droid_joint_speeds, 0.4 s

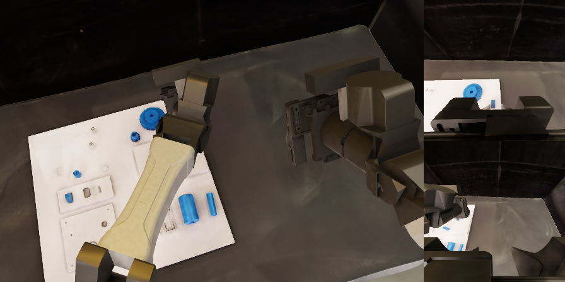R joints 0 72 71 -41 0 0, 339 -252 223, 75 0 -66, -1 -100 0, 74. L joints -37 146 133 -32 -25 -25, 537 -80 60, 76 -4 -65, -4 -100 2, 26. Camera 139 -5 766, 41 -14 -90, -33 -94 0

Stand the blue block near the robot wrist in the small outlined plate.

[0.00, 0.00, 0.00, 0.00, 0.00, 0.00, 0.00, 0.00, 0.02, 0.04, -0.02, 0.01, 0.01, 0.65]
